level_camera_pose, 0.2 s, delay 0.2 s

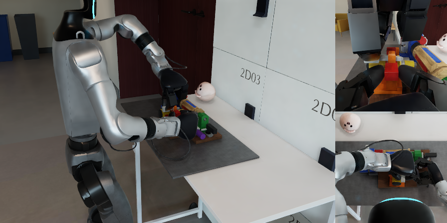R 36 434 964, -34 6 94, 94 -1 34, 17, tips -14 74 125, -15 99 124, -50 44 59. L 2 417 981, -10 99 -3, 31 1 -95, 13, tips 7 73 122, 9 93 127, 46 41 54. Camera 514, 0 40 92, 100 -1 0
R509608491466506594594499534017t500500500i500500500m500500500 L501604495490599497531501405013t500500500i500500500m500500500

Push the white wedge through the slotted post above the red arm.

R509608491466506594594499534000 L502604496490599496533500406000
